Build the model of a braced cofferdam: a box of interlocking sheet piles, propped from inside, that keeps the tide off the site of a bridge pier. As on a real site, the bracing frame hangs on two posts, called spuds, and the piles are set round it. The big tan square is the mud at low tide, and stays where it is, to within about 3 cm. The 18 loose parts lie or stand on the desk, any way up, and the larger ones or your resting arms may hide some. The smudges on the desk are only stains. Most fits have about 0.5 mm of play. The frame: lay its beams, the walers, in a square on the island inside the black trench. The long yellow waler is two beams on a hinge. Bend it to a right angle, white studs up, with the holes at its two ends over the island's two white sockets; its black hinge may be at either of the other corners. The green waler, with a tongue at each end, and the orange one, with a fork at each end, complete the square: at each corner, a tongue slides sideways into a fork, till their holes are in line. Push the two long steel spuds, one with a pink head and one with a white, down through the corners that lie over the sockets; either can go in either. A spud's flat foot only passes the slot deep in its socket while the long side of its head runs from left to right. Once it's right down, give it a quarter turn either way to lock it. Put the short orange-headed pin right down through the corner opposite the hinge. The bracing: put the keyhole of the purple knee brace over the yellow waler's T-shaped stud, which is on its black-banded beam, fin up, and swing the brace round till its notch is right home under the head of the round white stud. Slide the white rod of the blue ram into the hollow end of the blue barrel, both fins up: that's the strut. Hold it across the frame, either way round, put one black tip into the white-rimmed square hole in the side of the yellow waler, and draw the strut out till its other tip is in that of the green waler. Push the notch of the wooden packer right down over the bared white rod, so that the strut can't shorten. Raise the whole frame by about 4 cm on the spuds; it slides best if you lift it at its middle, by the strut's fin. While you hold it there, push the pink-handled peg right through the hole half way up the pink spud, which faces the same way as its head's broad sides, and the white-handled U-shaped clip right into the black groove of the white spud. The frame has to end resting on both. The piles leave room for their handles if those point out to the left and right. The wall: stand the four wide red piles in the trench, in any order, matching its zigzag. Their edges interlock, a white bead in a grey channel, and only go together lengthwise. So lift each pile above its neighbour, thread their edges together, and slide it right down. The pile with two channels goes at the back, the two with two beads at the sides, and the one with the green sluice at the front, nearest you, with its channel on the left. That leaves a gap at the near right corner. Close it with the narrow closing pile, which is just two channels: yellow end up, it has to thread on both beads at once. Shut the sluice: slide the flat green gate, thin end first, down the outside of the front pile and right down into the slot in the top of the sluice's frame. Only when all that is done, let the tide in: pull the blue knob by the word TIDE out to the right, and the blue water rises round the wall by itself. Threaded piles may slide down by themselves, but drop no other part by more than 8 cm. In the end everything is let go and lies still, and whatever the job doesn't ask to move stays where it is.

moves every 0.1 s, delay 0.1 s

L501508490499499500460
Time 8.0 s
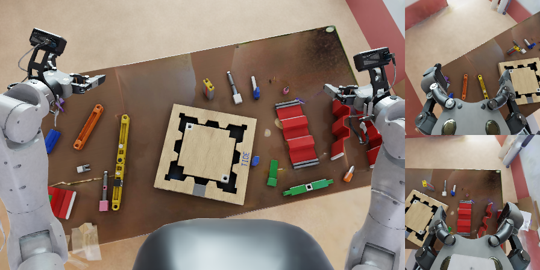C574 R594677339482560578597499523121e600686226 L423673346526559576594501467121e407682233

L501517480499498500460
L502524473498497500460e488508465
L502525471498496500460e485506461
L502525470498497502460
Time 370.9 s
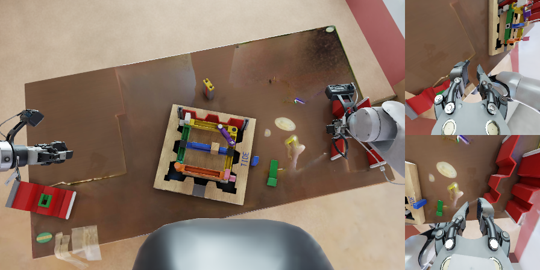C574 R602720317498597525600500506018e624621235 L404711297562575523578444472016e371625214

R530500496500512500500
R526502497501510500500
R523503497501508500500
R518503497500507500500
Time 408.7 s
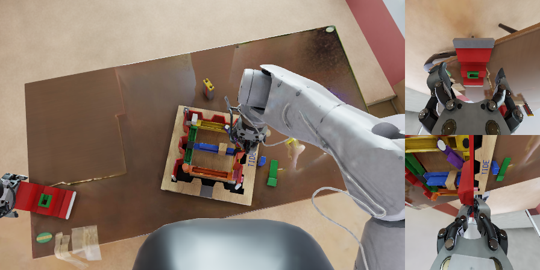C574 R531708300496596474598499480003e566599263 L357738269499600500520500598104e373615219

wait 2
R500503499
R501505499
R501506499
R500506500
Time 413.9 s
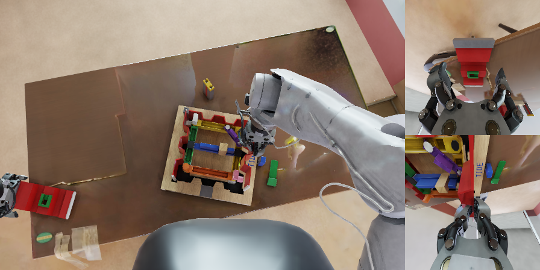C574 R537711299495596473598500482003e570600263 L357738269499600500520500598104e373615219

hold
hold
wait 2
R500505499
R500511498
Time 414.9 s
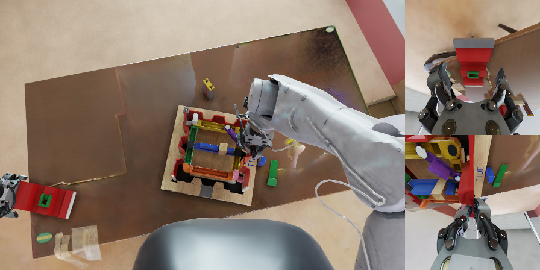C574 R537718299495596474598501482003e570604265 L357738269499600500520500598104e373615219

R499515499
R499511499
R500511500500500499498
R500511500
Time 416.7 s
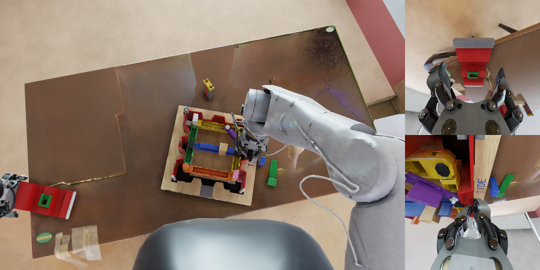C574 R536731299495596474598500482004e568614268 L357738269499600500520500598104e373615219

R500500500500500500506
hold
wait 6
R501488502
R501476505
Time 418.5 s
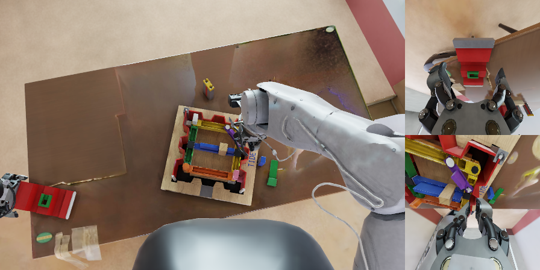C574 R533720306495600492599506515012e568602264 L357738269499600500520500598104e373615219

R492492510510484503500
R491492509510485503500
R492492508509485502500
R493492509509485502500
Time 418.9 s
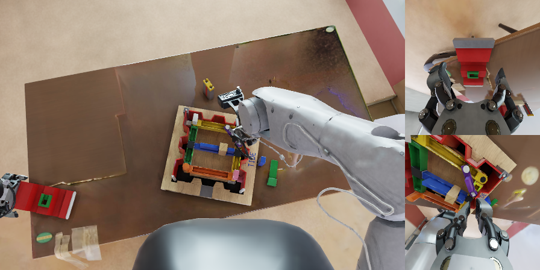C574 R530718309492600504592506538012e568598263 L357738269499600500520500598104e373615219

R496495506506491501500
R497496505505493501500
R496497506506492501500
R495496506506491502500
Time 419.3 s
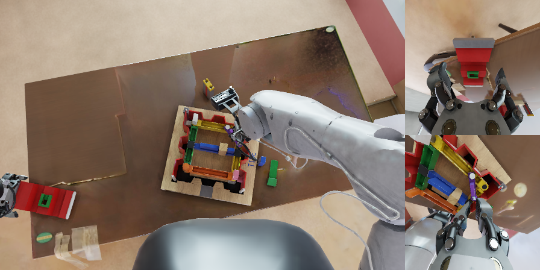C574 R528716312488599512586504552012e568596262 L357738269499600500520500598104e373615219

R497497504503494501500e504499499
R499500504502497500500
R497503505503497501500
R497504504503497501500
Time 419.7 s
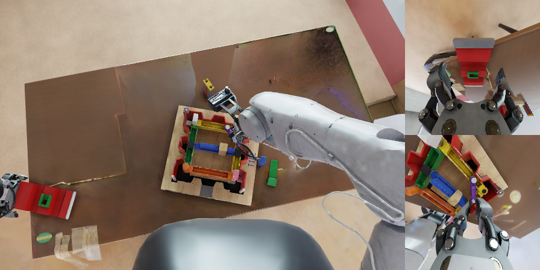C574 R526716314486598516581502559012e569596261 L357738269499600500520500598104e373615219

R499502502
hold
hold
hold
R499508501500500500513
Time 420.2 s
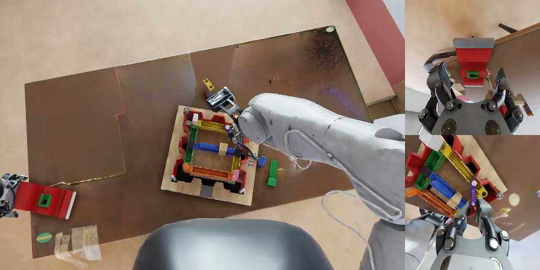C574 R526716314485597517580502560012e569597262 L357738269499600500520500598104e373615219

R498515502500500501513
R499513501499500501509
R499511502
R499510503
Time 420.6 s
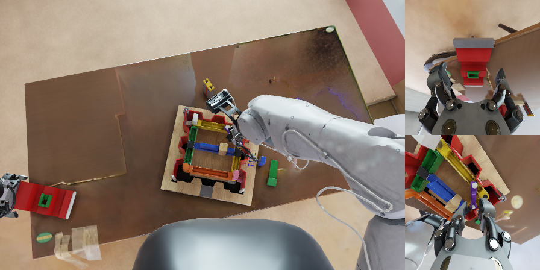C574 R525721315484597517580503560024e568600263 L357738269499600500520500598104e373615219

R498511502
R498509502
R499506502501501500500
R499506501
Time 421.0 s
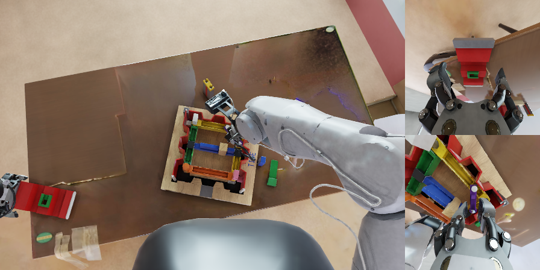C574 R525724316484597517580503560024e567603265 L357738269499600500520500598104e373615219

R499506501
R499508501
R499507502
R499504501
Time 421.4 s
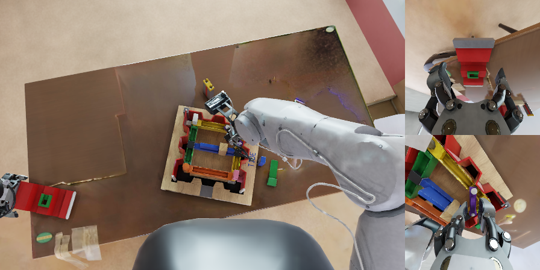C574 R524727316484597517580503560024e566605266 L357738269499600500520500598104e373615219

hold
hold
hold
hold
R500500500500500500476
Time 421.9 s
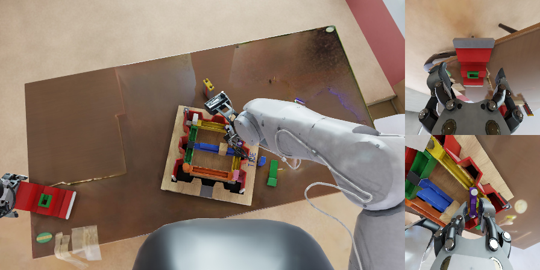C574 R524728316484597517580503560024e566605266 L357738269499600500520500598104e373615219

R500500500500500500476
R500500500500500500486
R500500500500500500492
R500500500500500500492
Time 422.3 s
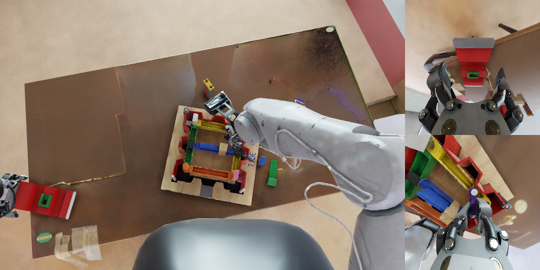C574 R524728316484597517580503560009e566605266 L357738269499600500520500598104e373615219

R500500500500500500492
R501500501499502500492
R501500501499504499492
R501500501499504499492
R501500500499504499492
hold
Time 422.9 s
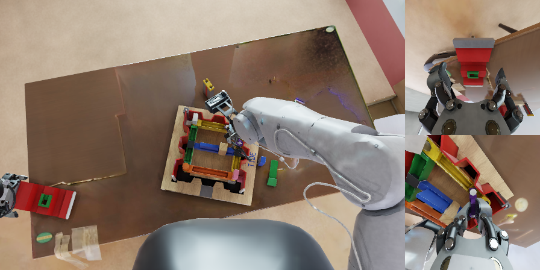C574 R524727317486597517583502556009e566606266 L357738269499600500520500598104e373615219

hold
hold
hold
R501500500500500500514
R501500500500500500512
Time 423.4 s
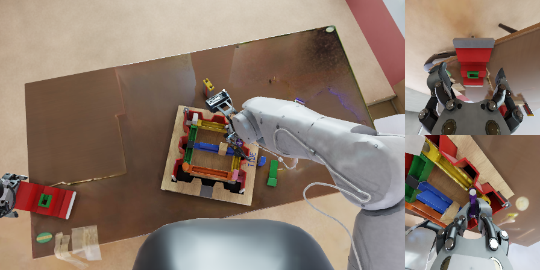C574 R524727317486598517584502555009e566606266 L357738269499600500520500598104e373615219

R500500500500500500509
hold
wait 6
L500508501
L500515501
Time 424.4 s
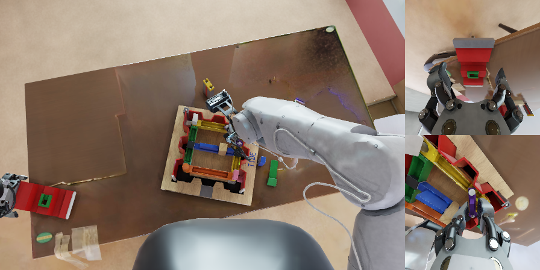C574 R525728317486598517584502554019e566606266 L358738269499600500520500598104e373615219

L500513499
L499511498
L498511499500500501500
L499511498
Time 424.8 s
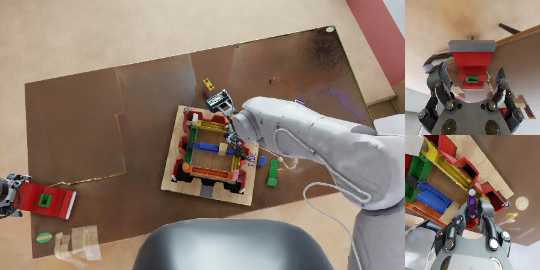C574 R525728317486598517584502554019e566606266 L358743269499600500520500598104e372620219

L499509499
L498506500
L498506500
L499507500
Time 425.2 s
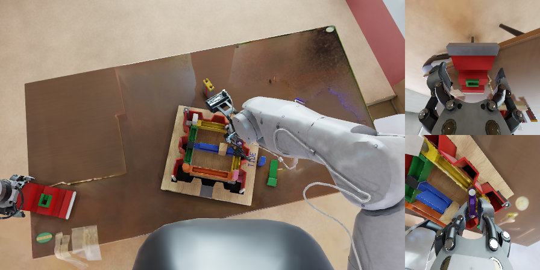C574 R525728317486598517584502555019e566606266 L358746269499600500520500598104e373621223

L499507500
L498506499
L498503500
hold
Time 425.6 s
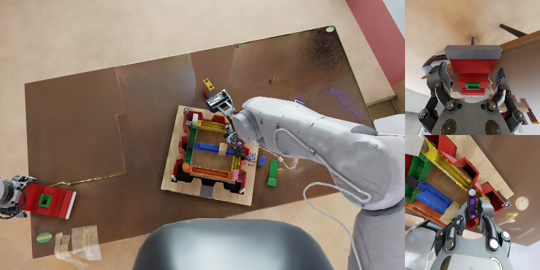C574 R525728317486598517584502555019e566606266 L358749269499600500520500598104e374621225

hold
hold
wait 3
L500500500500500500460
L500500500500500500460
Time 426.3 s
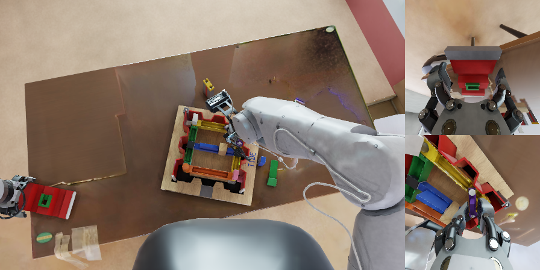C574 R525728317486598517584502555019e566606266 L357749269499600500520500598098e374621225

L500500500500500500460
L500500500501500500460
L500500500501500500460
L501501499500500500460
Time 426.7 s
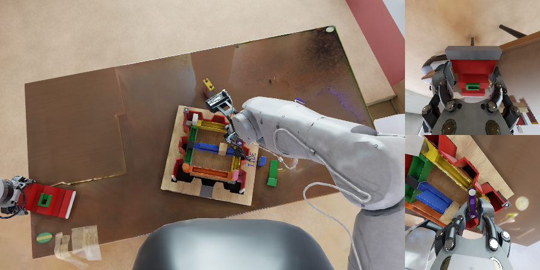C574 R525728317486598517584502555019e566606266 L357749269499600500520500598087e374621225

L501501498
L501501498
hold
hold
L501501498
L501501498
hold
L501501498
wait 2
L501501498
L501501498
L501501498
R502487498 L501487498
R504474496 L501473498
R506458501503496504500 L517464509506501498490
